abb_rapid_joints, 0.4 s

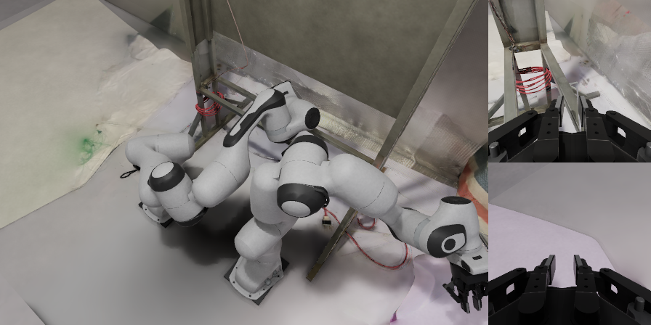R joints -96 -3 29 -126 -54 140 60, 171 -844 335, -32 -61 -73, -76 62 -18, 24. L joints 47 -70 -73 -128 -4 107 -128, 407 75 405, 33 81 -48, 93 -36 5, 20. Camera -428 -495 1383, 45 36 -82, 63 -78 0
T_ROB_R: MoveAbsJ [-95.9,-3.2,29.1,-126.2,-53.5,140.1,59.6], vmax, fine, tool0;
T_ROB_R: g_MoveTo 24.0;
T_ROB_L: MoveAbsJ [46.5,-69.7,-73.3,-127.7,-3.9,107.1,-128.3], vmax, fine, tool0;
T_ROB_L: g_MoveTo 19.7;

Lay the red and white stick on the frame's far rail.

T_ROB_L: MoveAbsJ [44.0,-70.7,-71.6,-128.8,-2.0,104.2,-126.5], vmax, fine, tool0;
T_ROB_L: g_MoveTo 19.4;
